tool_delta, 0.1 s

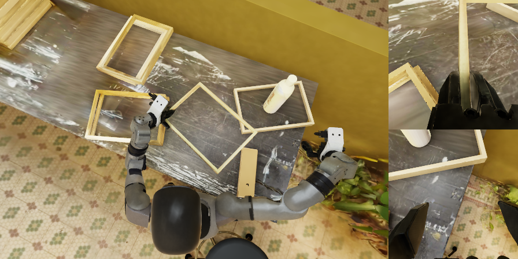R 425 776 195, 2 80 59, 100 2 -6, 80. L -97 815 345, 58 59 55, 70 -3 -71, 10. Camera 917, -1 95 31, 100 1 0

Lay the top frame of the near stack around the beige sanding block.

R493503501498496500501 L517566537480499517490
